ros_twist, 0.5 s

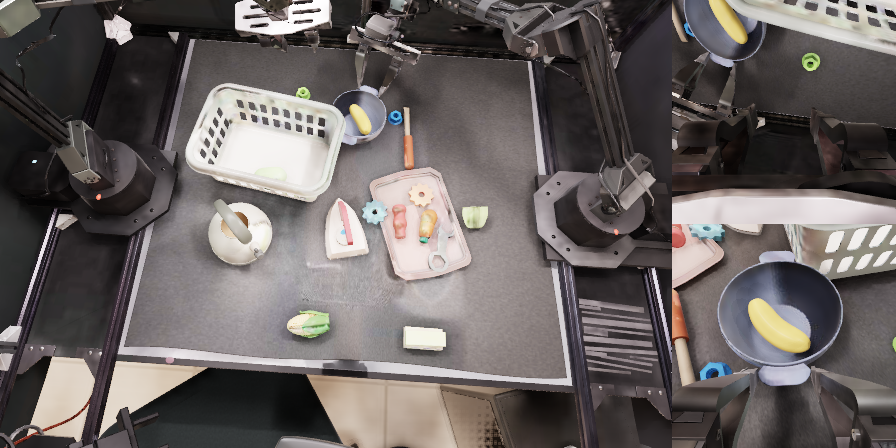R 262 -22 51, -64 26 -72, 37 93 0, 43. L 217 119 213, 32 -18 -93, 0 98 -19, 43. Camera -314 29 772, 34 1 -94, 6 -100 2

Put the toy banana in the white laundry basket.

right_twist: {linear: {x: 0.006, y: -0.068, z: 0.070}, angular: {x: 0.00, y: 0.01, z: -0.15}}
right_gripper: {position: 0.000}
left_twist: {linear: {x: 0.000, y: 0.000, z: 0.000}, angular: {x: 0.00, y: 0.00, z: 0.00}}
left_gripper: {position: 0.043}
